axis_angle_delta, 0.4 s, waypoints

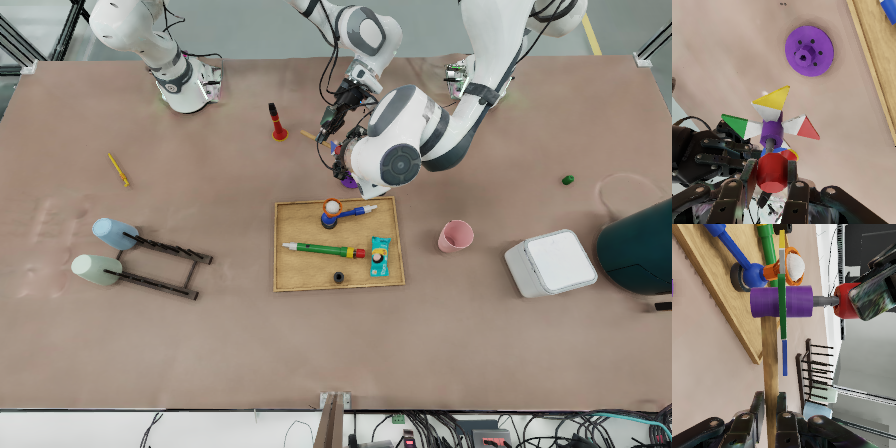R 284 -32 160, 69 -58 -44, 39 -21 90, 11. L 366 24 217, -58 -29 -76, 79 -42 -44, 26. Camera 829 28 933, -34 -2 -94, 0 100 -2

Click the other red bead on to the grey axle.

right position: 0.1 0.0 0.1; rotation: -0.06 -0.84 -0.55 0.1; gripper: 0.0
left position: -0.4 0.3 0.4; rotation: -0.75 -0.62 -0.23 0.4; gripper: 0.0
